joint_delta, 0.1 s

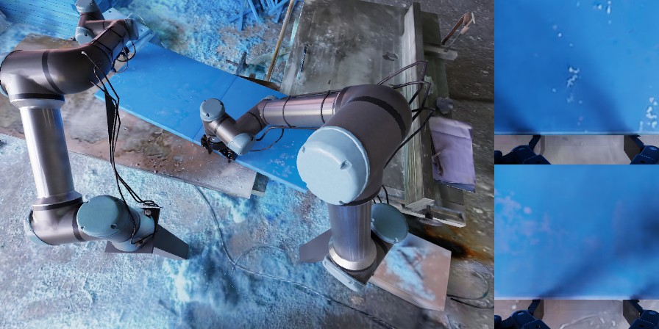R joints 136 -62 107 -134 -90 -108, 306 109 12, 0 0 -100, -43 -90 0, 88. L joints 97 -33 54 -111 -90 -57, 799 638 7, 1 0 -100, -90 43 -1, 88. Camera -162 5 908, 44 -1 -90, 2 -100 2

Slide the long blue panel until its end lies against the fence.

R494493509497500495500 L493486525491499493501
